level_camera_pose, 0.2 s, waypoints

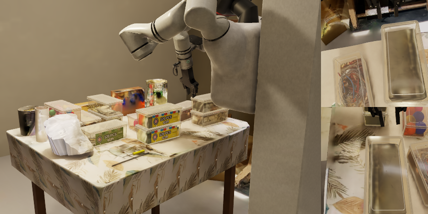R 275 306 1506, -33 91 -25, -64 -2 77, 30. L 123 303 1366, 19 89 42, 62 22 -76, 27. Camera 451, 0 26 97, 100 0 0
R569576626467591475436498577030 L531576592519589542562522424027

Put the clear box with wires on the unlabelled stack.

R562575631467591476433495574030 L525575595517591539566519427028
